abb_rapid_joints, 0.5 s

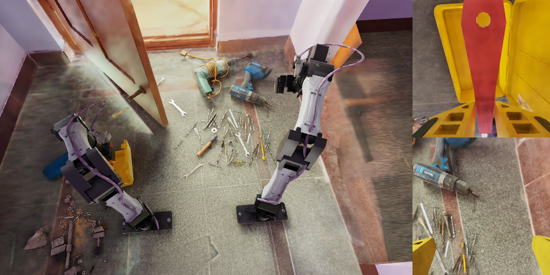R joints -23 108 117 -70 -8 -13, 420 -384 262, 48 -6 -87, -15 -99 -1, 94. L joints 34 98 77 -79 5 28, 229 367 123, -8 -17 -98, 13 -98 16, 17. Camera -142 -7 964, 47 -3 -88, -8 -100 -1
T_ROB_R: MoveAbsJ [-23.0,107.9,116.6,-70.4,-7.8,-12.6], vmax, fine, tool0;
T_ROB_R: g_MoveTo 94.4;
T_ROB_L: MoveAbsJ [34.1,97.7,77.5,-79.1,5.4,27.8], vmax, fine, tool0;
T_ROB_L: g_MoveTo 17.3;

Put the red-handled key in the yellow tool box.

T_ROB_L: MoveAbsJ [35.6,101.1,76.5,-78.0,6.5,28.3], vmax, fine, tool0;
T_ROB_L: g_MoveTo 0.0;
